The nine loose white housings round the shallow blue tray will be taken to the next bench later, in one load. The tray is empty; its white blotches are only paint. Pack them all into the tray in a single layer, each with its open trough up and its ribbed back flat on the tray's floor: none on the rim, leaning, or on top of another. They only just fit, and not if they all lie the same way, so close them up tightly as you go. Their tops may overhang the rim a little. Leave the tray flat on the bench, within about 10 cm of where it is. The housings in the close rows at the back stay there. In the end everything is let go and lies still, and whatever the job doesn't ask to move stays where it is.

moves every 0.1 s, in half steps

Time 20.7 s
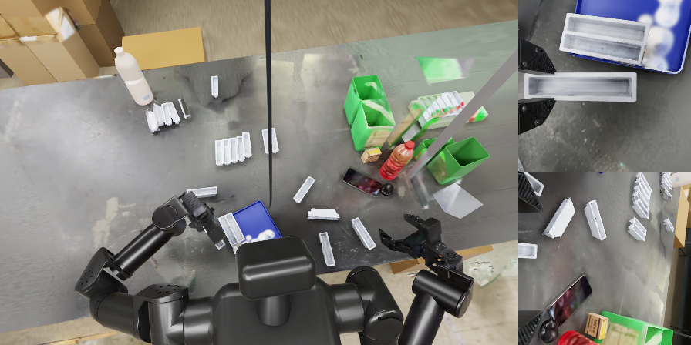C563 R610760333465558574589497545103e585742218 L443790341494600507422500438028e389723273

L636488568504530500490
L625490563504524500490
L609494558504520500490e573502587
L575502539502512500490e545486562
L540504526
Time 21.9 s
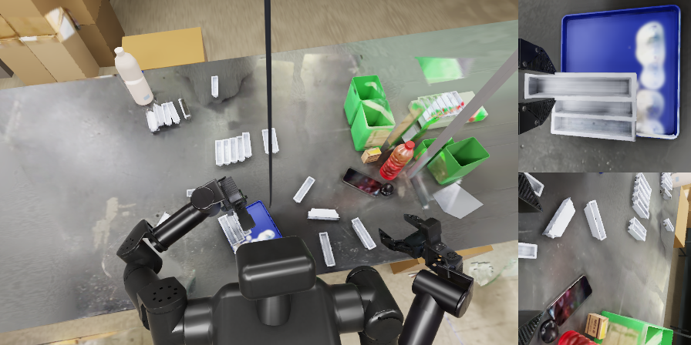C563 R610760333465558574589497545103e585742218 L472792357495599511411501454028e409729296

L498548496
L499554490e498500498
L497542492e494494501
L492524495
L496516502
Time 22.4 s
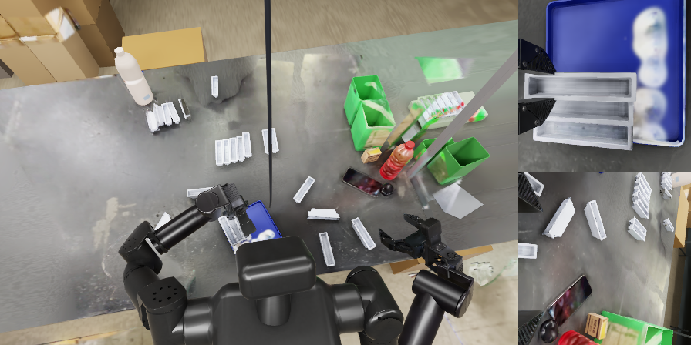C563 R610760333465558574589497545103e585742218 L472802356494599512411500454028e409730295

L496518500
L498512498
L500506496
L500502496
L500502496
L500502496
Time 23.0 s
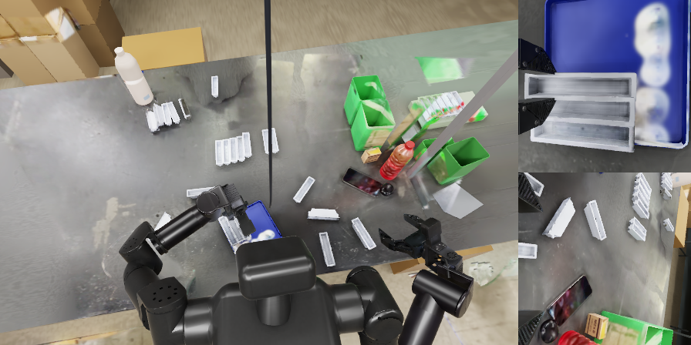C563 R610760333465558574589497545103e585742218 L471804356494599512411500454028e410730295

hold
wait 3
L500500500500500500514
L500500500500500500510
L500500500500500500508
hold
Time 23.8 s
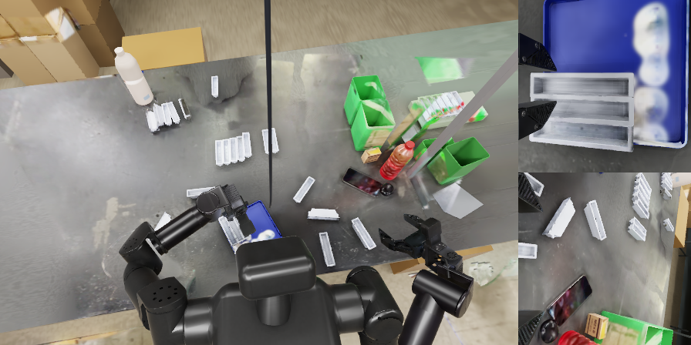C563 R610760333465558574589497545103e585742218 L472804356494599511411500454036e410730295

hold
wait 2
L500482500
L500464500
L476440518500484496500
L453426534501468494500
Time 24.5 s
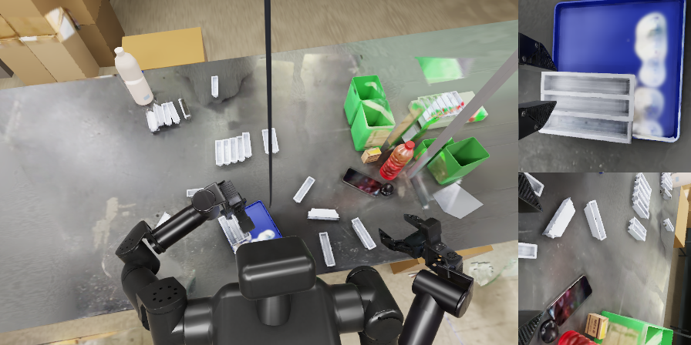C563 R610760333465558574589497545103e585742218 L469796356495599510415501448036e407729295

L417454557501446494500
L396488567499430492500e470478493
L386506564495422491506e478484494
L386504564495420493506
L392504565497422492508
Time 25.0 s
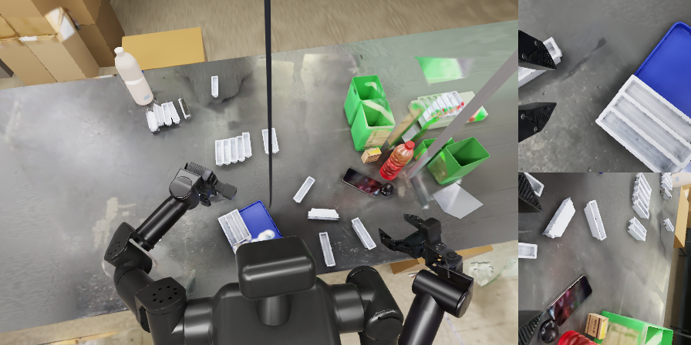C563 R610760333465558574589497545103e585742218 L442794372497600504464503407041e403725294

L394508563495424493506
L405512558494436495500
L419510555496450496500
L448510540498470496500
L472512524500484498500
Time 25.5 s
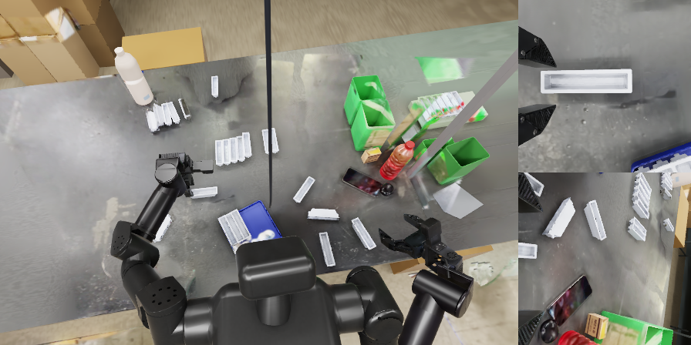C563 R610760333465558574589497545103e585742218 L422797383500600500507500400045e407724299

L493506511
L502500504e497490506
L504496504e495490506
L496496504
L498496504
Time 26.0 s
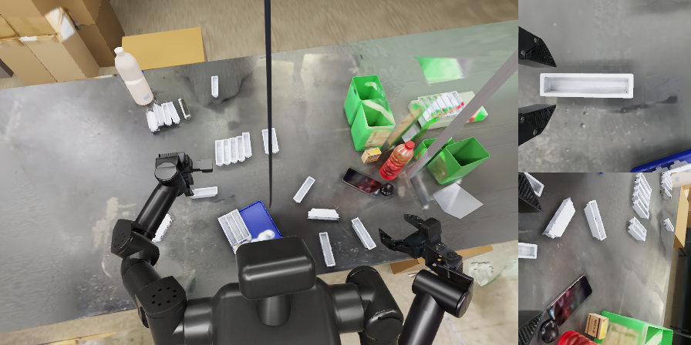C563 R610760333465558574589497545103e585742218 L422798384500600500509500400045e408723300

L498498504
hold
hold
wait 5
L502516500
L502532500
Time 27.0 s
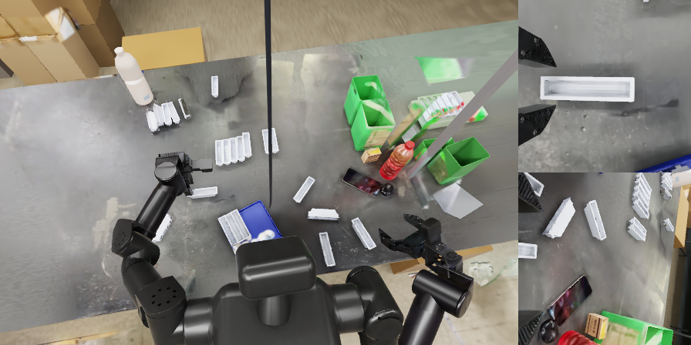C563 R610760333465558574589497545103e585742218 L421800386500600501510501400045e408723301

L502540496
L503544494
L503536494
L503528494
L500514496498502500460
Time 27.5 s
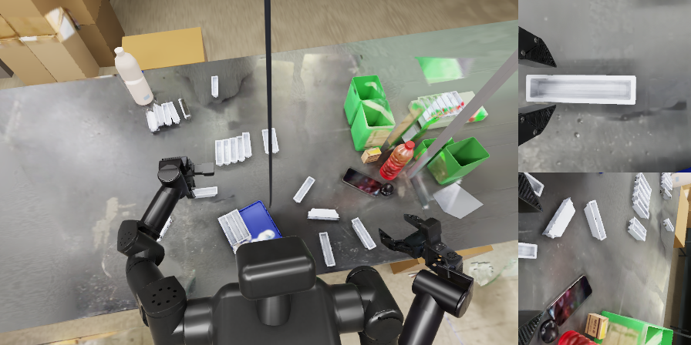C563 R610760333465558574589497545103e585742218 L422807385500600500510500400040e411725301

L500506496498502500460
L500502498500500500464
L500502498500500500473
L500502498500500500473
L498502498500500500473
L498480498
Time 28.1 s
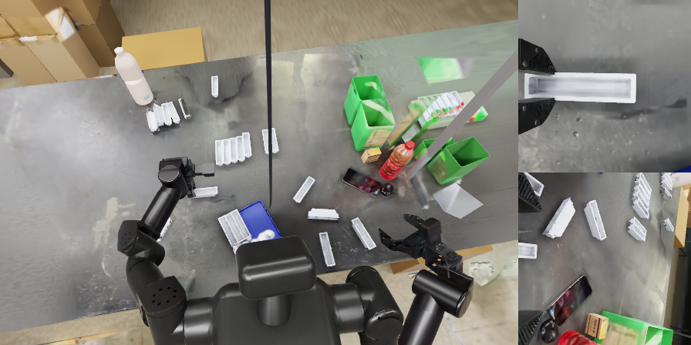C563 R610760333465558574589497545103e585742218 L422807385500600500509500400028e411725301

L498460498
L516424495502510500490
L533398491504520502490
L575424475508546503490
L606462455508568505490
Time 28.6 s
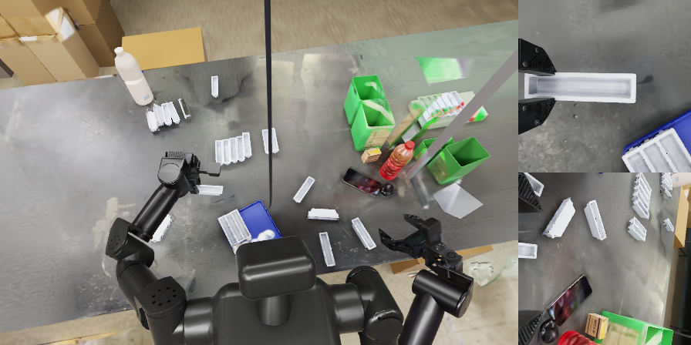C563 R610760333465558574589497545103e585742218 L433790381499600503485503401028e405722299

L622492437503580508490
L622496439505584509490
L622496441505584509490
L622492443505582510490
L617492448503568508490e529490533
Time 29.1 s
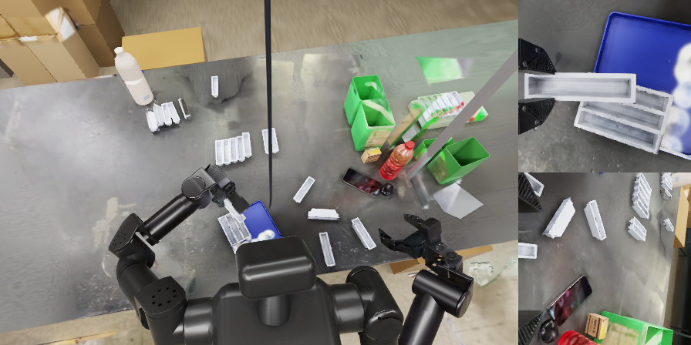C563 R610760333465558574589497545103e585742218 L465790365495600508422502437028e406723299

L611496454503554506490e537492537
L575502473504532504490
L546508484502514502490
L518506496
L506502499
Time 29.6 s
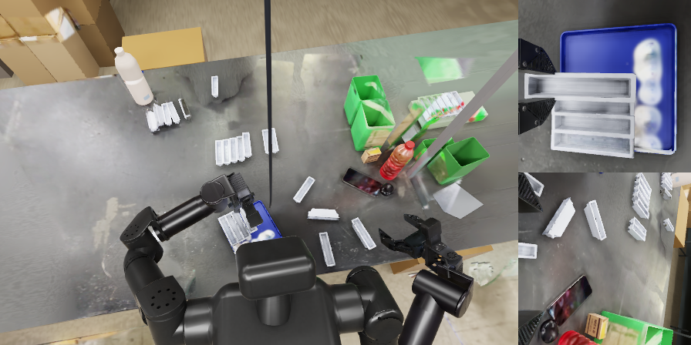C563 R610760333465558574589497545103e585742218 L479791359495599511411500455028e412723303

hold
hold
L498520500
L498538500500496500490
L499550494
L499552494
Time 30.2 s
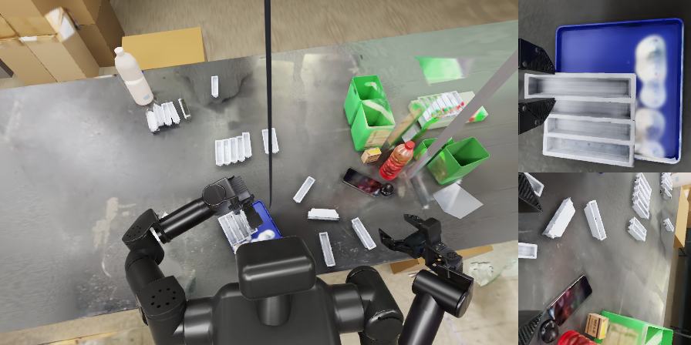C563 R610760333465558574589497545103e585742218 L478798360495599511412501453028e412725302

L497540494
L499526494
L500520498e501494506
L500520498e501494506
L498508502
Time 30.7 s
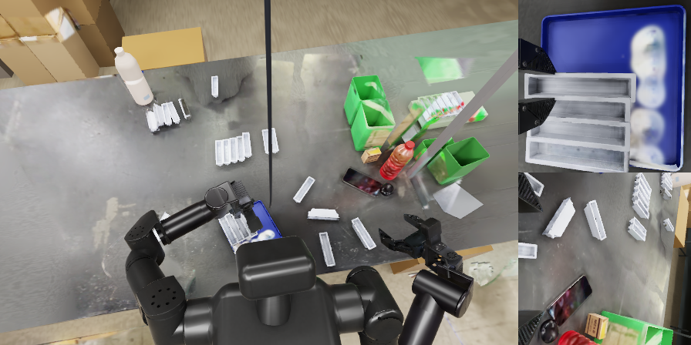C563 R610760333465558574589497545103e585742218 L478805358495599510412500453028e413725302

L498500504
L498500504
L498500504
hold
L500498502500500500514
L500498502500500500510
L500500502500500500508
hold
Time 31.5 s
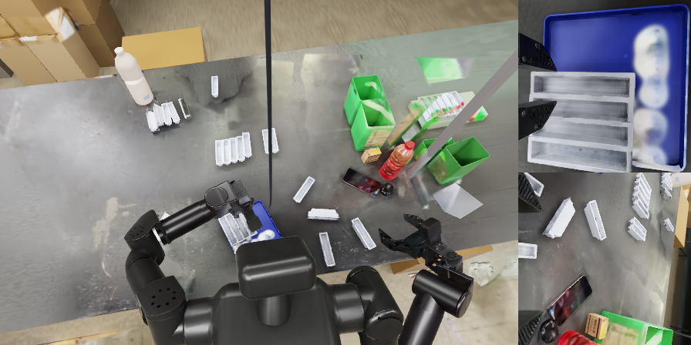C563 R610760333465558574589497545103e585742218 L478805359494599511412500453036e413725302

hold
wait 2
R489510509497496494500 L502482498
R476522516495494490500 L500464500
R451542532486482473500 L500436496515516487500
R436560544479474460500e593458512 L501418492530532475500
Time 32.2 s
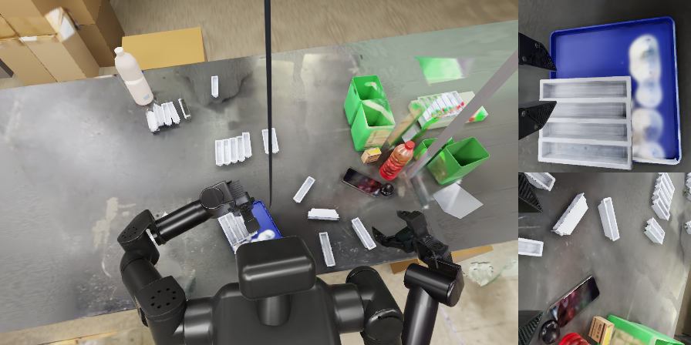C563 R605766338470567567585487551103e592739222 L480795358503598518408510462036e407722299

R417564551472458453489e638444550 L492424475541542471500
R418572543465452447489 L489438465547546470500
R420564547464446449476 L488452453553546473505
R420562545462442452481 L486458453556542477500
R430554546465448463471 L489464443556538481506
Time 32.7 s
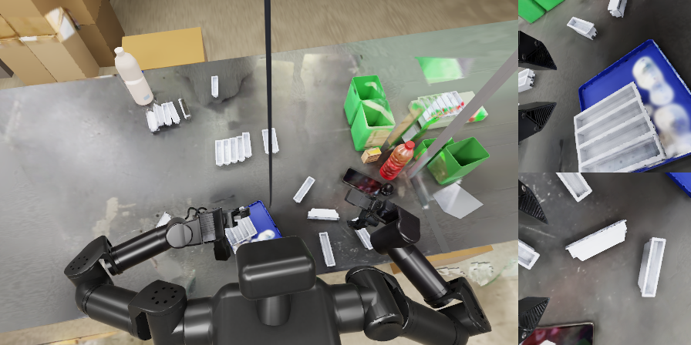C563 R586784349483594531547480586079e624723253 L482777352543573554410541517040e383711276

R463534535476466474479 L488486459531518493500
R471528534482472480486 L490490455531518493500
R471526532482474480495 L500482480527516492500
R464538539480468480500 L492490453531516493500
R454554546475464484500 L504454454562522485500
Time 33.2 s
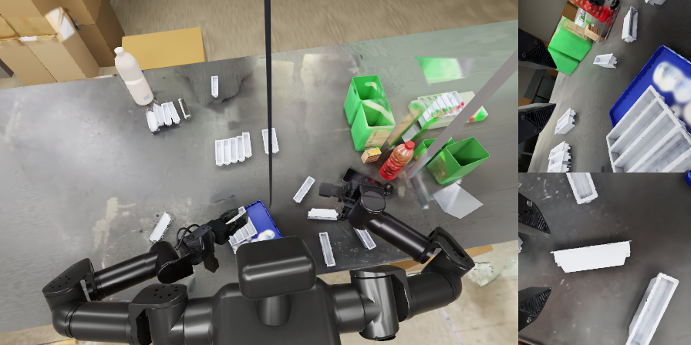C563 R579792355495599510521492597062e624718281 L482769347557549566418537544042e377704262

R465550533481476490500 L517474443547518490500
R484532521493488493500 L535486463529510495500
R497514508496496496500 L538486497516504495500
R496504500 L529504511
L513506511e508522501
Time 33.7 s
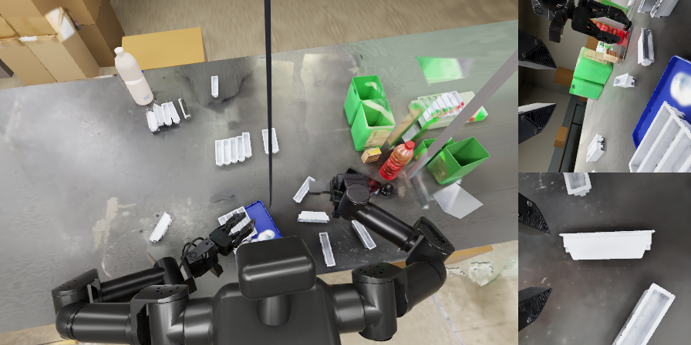C563 R574800359500600500509500600062e617722291 L489764340566527570425527560042e378709259

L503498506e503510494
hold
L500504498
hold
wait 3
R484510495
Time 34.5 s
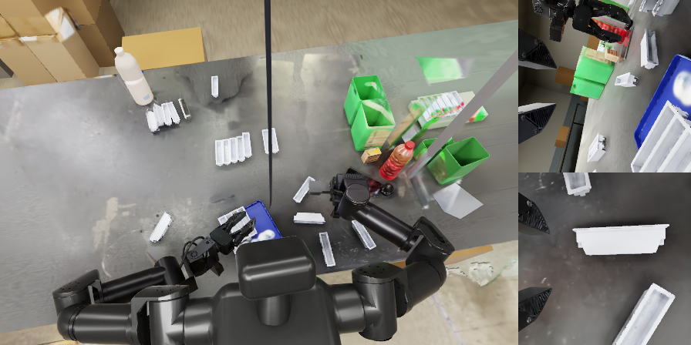C563 R574800359501600500509500600062e616723291 L489764341566527571425527560042e379710258

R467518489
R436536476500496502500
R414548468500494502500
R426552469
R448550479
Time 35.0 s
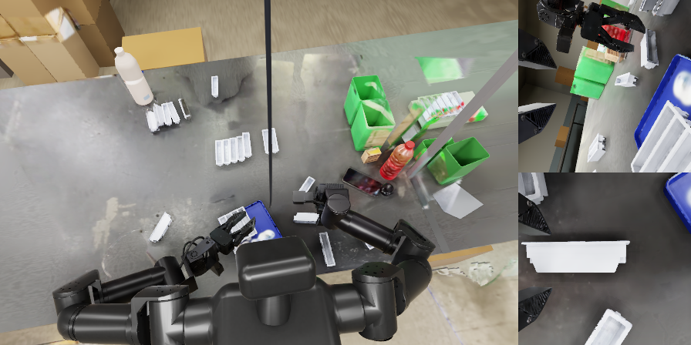C563 R559810354500600500507500600062e609730293 L489764341566527571425527560042e379710258

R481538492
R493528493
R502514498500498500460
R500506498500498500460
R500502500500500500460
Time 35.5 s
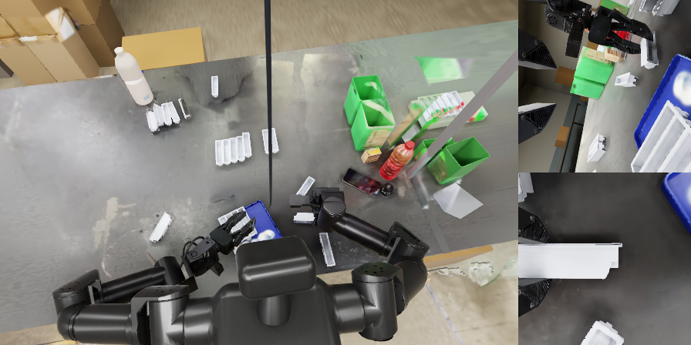C563 R557814353500600500506500600038e607733292 L489764341566527571425527560042e379710258

R502502500500500500463
R502502500500500500463
R502502500500500500463
R502480498
R500458498
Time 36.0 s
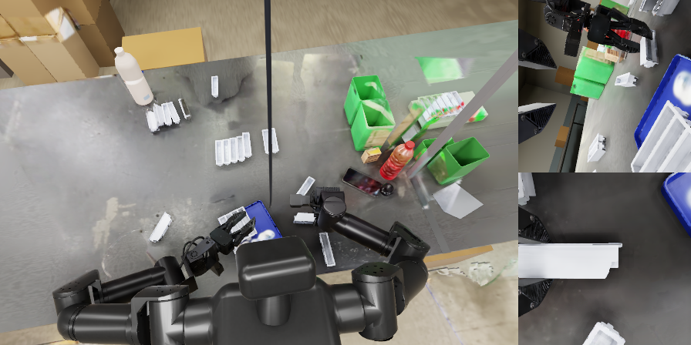C563 R557814353500600499506501600038e607732292 L489764341566527571425527560042e379710258

R490416505509510511490
R477388506518520524490
R440412503526532544490
R406448498533542559490
R397478483526546569490
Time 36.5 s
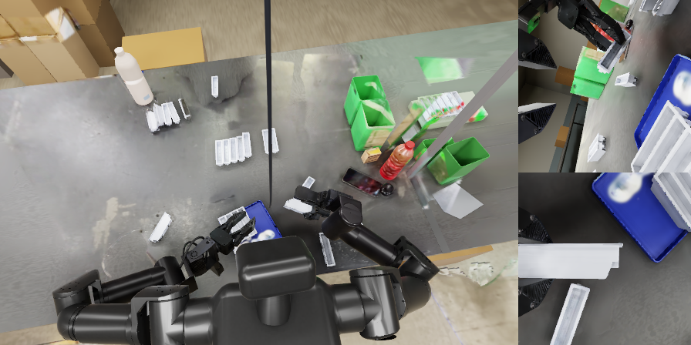C563 R542792356469592526534486593038e606738276 L489764341566527571425527560042e379710258

R403492481522546572490
R413498482515544576490
R413496482513538581490
R413498484509534581490
R407502482505530583490
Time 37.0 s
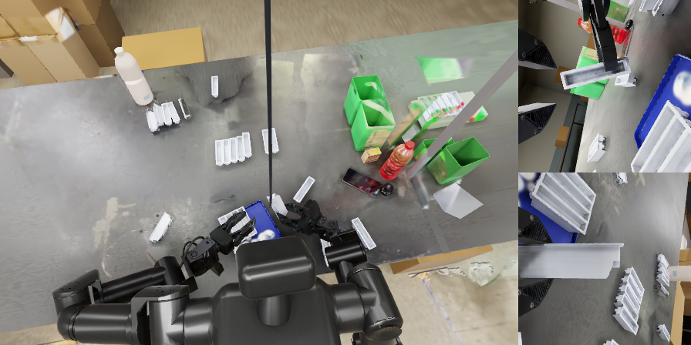C563 R518788354432552552564506577038e578753237 L489764341566527571425527560042e379710258

R403496467500520562490e438488434
R406494453498512540490e478482454
R428486453500502518490
R455492462
R481490484e521494494
